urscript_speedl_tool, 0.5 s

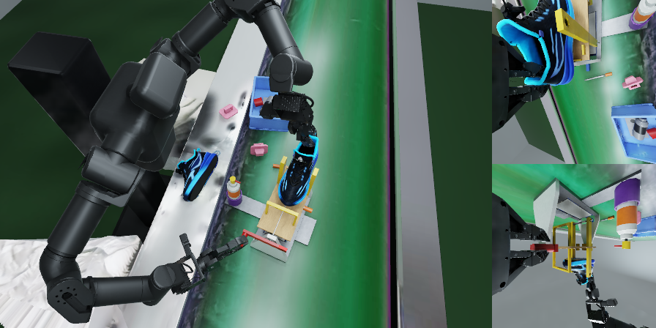R -15 1026 310, 87 0 50, 0 -100 0, 20. L 227 859 615, 44 89 10, 39 -29 87, 18. Camera 1197, -1 86 52, 100 1 0

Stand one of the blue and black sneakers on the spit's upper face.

speedl(in_tool([0.000, 0.000, 0.000, 0.00, 0.00, 0.00]), a=5) # right
rq_move(255) # right
speedl(in_tool([0.015, -0.102, 0.041, 0.01, 0.00, 0.00]), a=5) # left
rq_move(255) # left
